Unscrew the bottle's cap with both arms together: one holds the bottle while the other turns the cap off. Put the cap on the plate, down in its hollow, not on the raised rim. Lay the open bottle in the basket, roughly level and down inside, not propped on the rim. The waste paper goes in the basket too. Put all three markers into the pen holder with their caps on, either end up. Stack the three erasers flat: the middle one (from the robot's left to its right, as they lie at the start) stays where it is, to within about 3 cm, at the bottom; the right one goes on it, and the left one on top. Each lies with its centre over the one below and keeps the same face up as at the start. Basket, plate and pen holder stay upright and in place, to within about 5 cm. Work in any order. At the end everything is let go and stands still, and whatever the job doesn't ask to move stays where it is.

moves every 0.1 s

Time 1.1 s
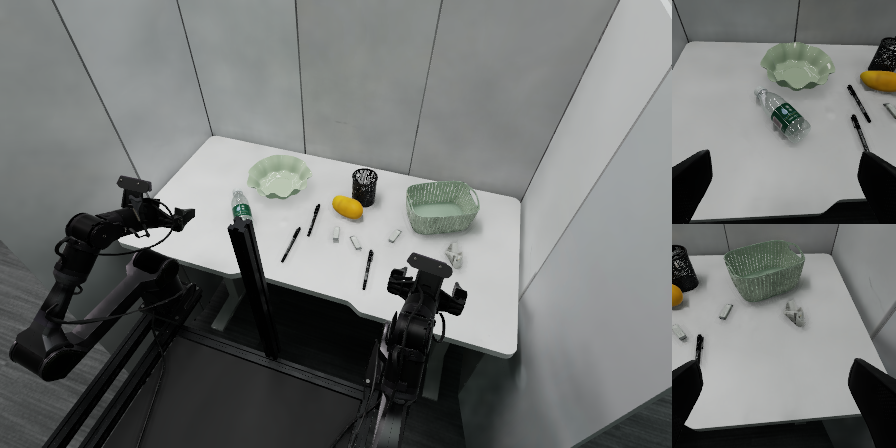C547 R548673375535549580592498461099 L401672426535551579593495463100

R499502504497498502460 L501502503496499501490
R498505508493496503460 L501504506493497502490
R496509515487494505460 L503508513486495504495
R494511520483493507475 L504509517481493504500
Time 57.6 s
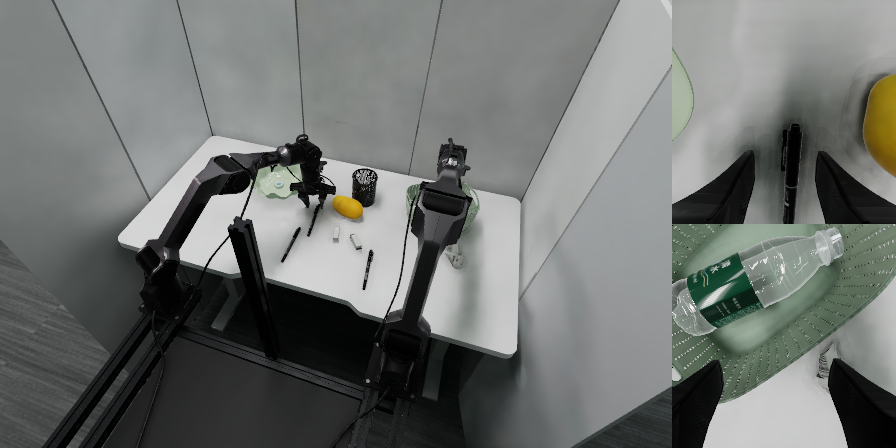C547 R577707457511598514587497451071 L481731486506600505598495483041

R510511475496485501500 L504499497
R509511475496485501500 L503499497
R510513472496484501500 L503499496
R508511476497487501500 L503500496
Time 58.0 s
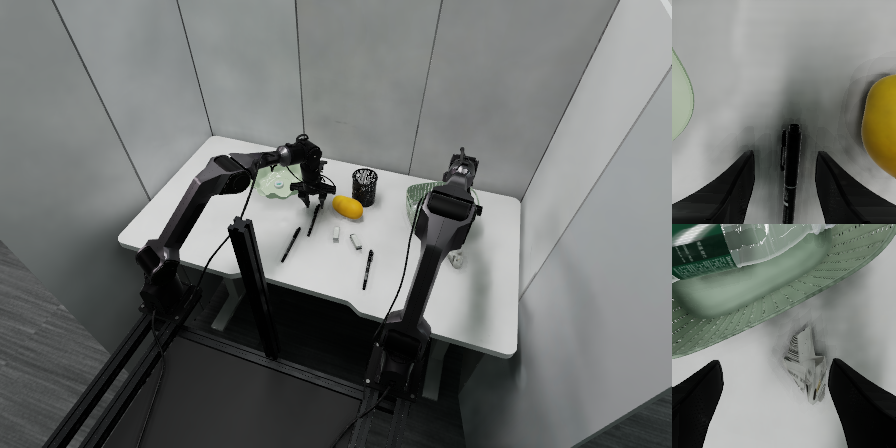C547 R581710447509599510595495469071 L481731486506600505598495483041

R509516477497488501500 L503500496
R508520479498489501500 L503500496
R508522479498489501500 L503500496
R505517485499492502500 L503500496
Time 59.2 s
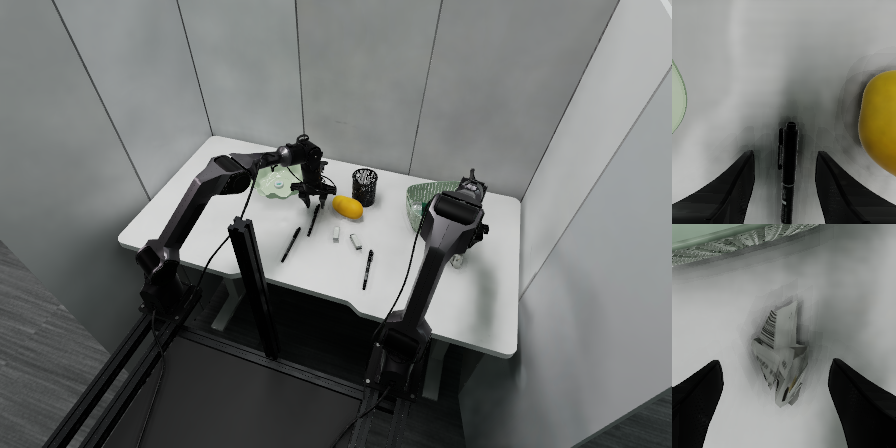C547 R584721438507599509599494487071 L482731486506600505598495481041

R499515497 L501500498
R499512498
R499510498
R499508498
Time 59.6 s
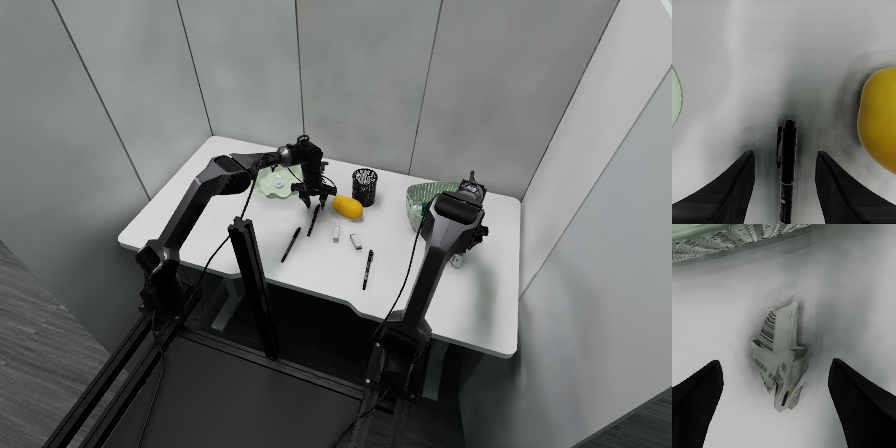C547 R585723438507599509599494487071 L482731485506600504598495481041

R498508498
R498508498
R498508498
R498508498
R498508498
R498507498
R499504499
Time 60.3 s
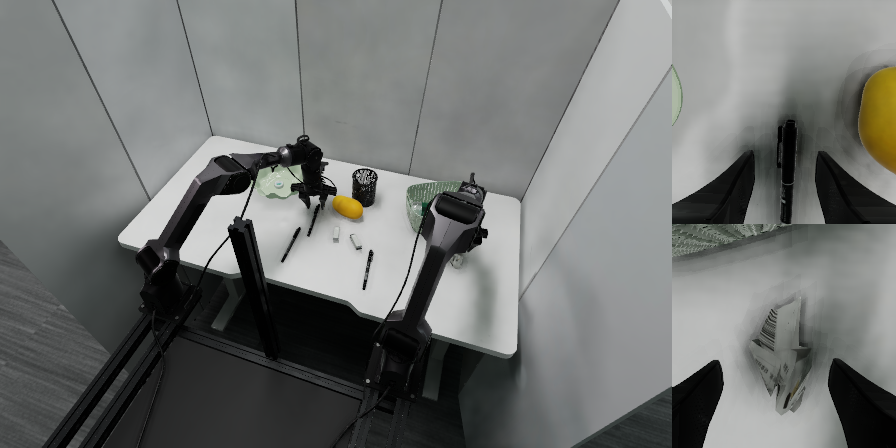C547 R584725438506599508599495486071 L482731485506600504598495481041

hold
hold
hold
R501511501500500500495 L501499501500500499495
R503521501500500500495 L502499502501500499495
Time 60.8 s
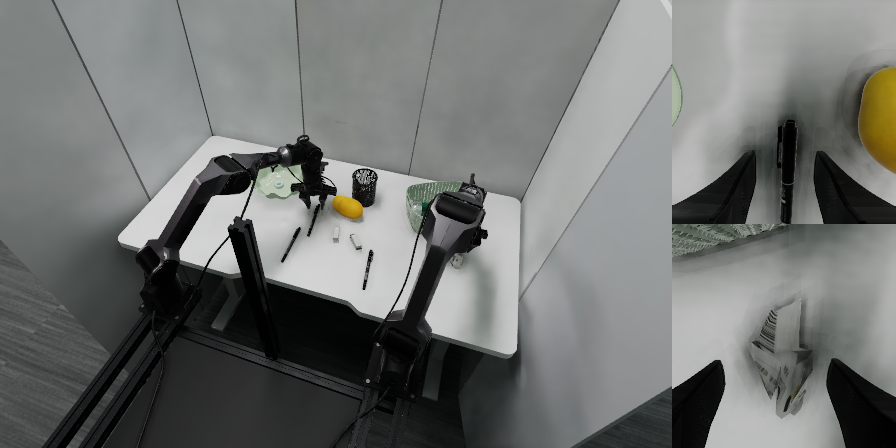C547 R584726438506599508599495486068 L482731485506600504598495481038

R503524500500500500493 L502505502501500499493
R503522499500500500493 L502511502501499499493
R503515500500499500493 L502513502501499499493
R502509500500499500493 L502514502501499499493
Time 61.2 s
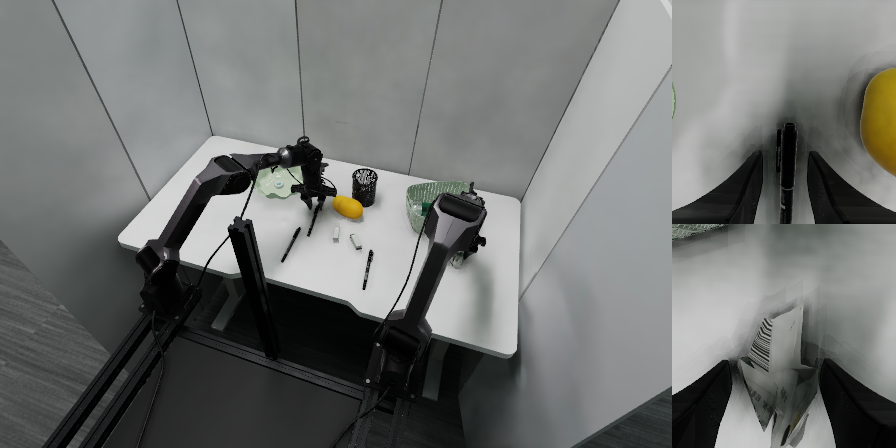C547 R585733437505600508599496486057 L482732485506600505598495481028

R501505500500500500493 L501513501500499499493
R500502500500500500493 L501512501500499500493
R500501500500500500493 L501510501500499500493
R500500500500500500493 L501507501500499500493
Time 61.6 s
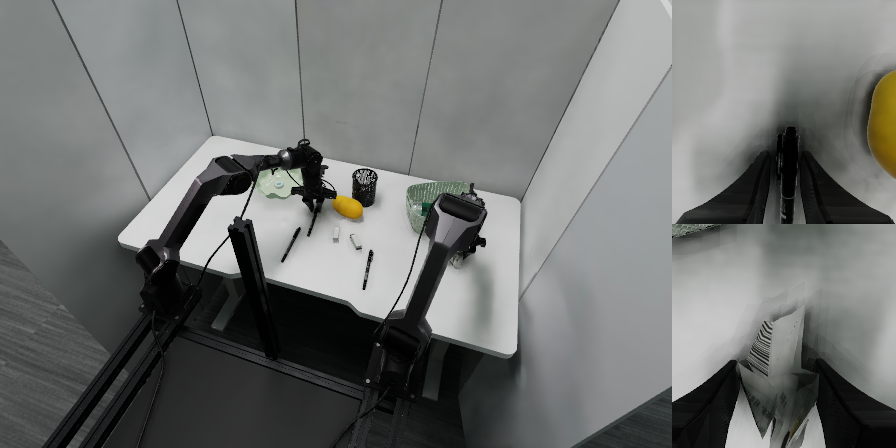C547 R585734438506600508599496486047 L482734485506600505598495481018

R500500500500500500493 L501506501500499499493
R500500500500500500493 L501505501500499499493
R500500500500500500493 L501505501500499500494
R500500500500500500493 L501504502500499500495
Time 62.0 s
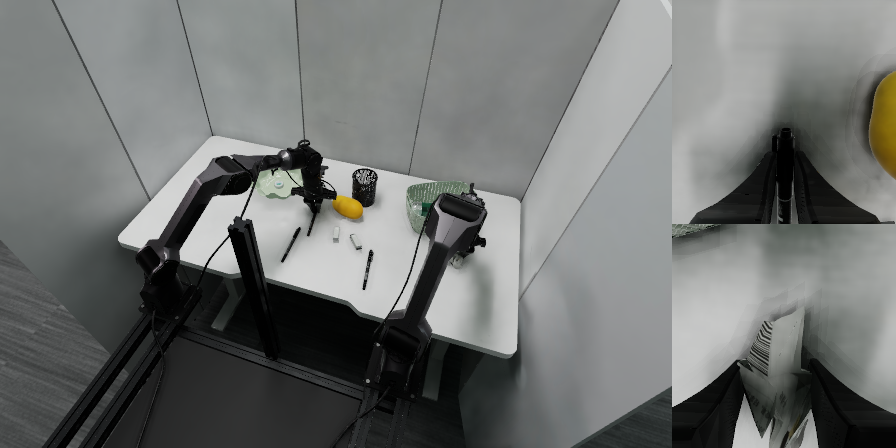C547 R585734438506600508599496486041 L482735485507600505598495481011

R500500500500500500495 L501504501500499500495
R500500500500500500495 L501504501500499500495
R500500500500500500506 L501492502503499499495
L502481502506499498506
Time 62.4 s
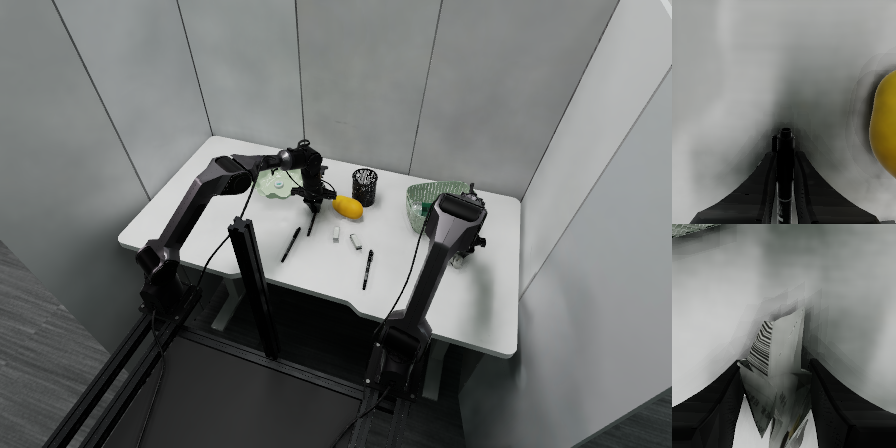C547 R585734438506600508599496486041 L482734485506600505598495481011

L507468503510502494500
L513459505514506491500
L513465506513506491500
R500488502501499499500 L516468506513508490500
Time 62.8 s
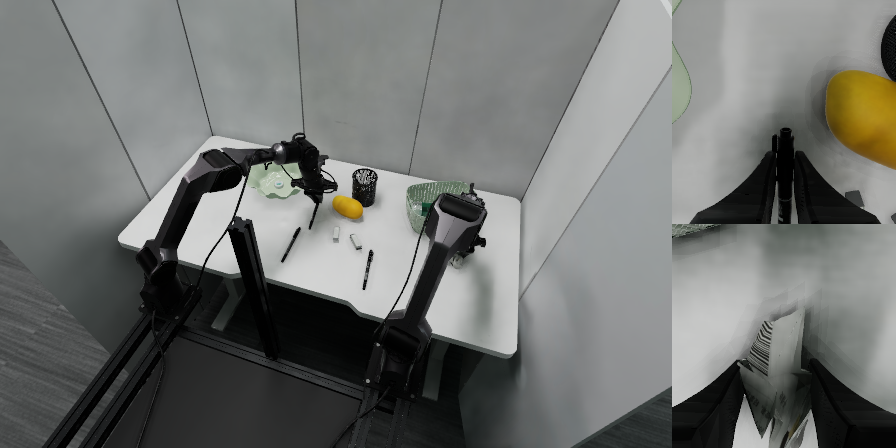C547 R585734438506600508599496486041 L484724485514598515597490477011

R500477505 L518470507514511488500
R500464508502497499500 L518473507513511489500
R501454511503496498500 L518475507513510489500
R500451512503495498500 L517477506512509490500
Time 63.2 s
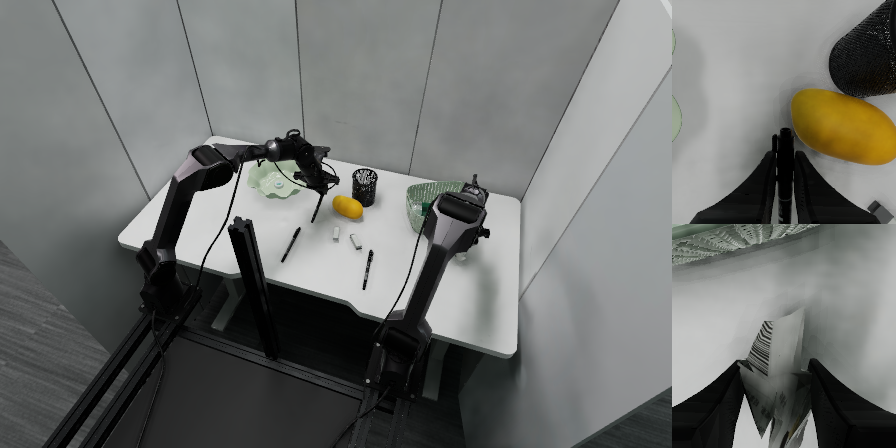C547 R587724440507599511599494488041 L489714487528592527591483463011

R499462510502497498500 L514483504509507492500
R499465515502496498500 L514483504509506493500
R499464520503495498500 L515481504509506492500
R501460525504494497500 L516478504510507491500
